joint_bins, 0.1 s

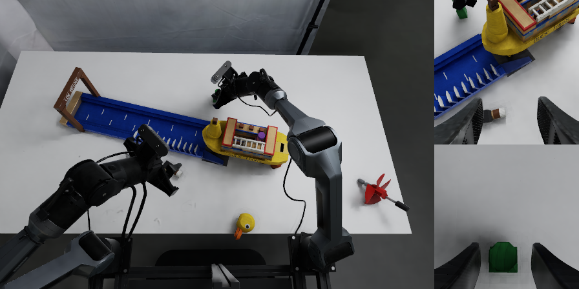R joints 37 136 -105 33 35 -55, 523 -28 63, 39 50 -77, 79 -62 0, 42. L joints -45 60 -55 -3 50 8, 206 103 241, 45 -45 -77, -74 -68 -4, 46. Camera -6 2 851, 38 -2 -92, -1 -100 2

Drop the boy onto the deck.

128 128 129 129 127 127 0 128 128 128 128 128 128 117
